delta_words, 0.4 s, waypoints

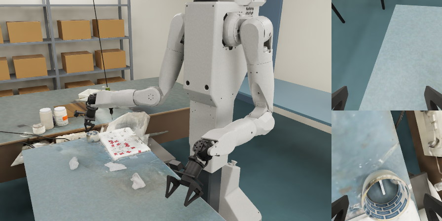R -525 775 1807, -31 94 13, -19 -20 96, 89. L 40 654 872, -50 61 -62, -68 17 71, 90. Base. Head -55 55. Camera 882, 0 34 94, 100 0 0

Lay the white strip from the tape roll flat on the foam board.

R right 19 down 21 away 4 tipnear 2 cw 2 tipright 4 L close 1 B500500500
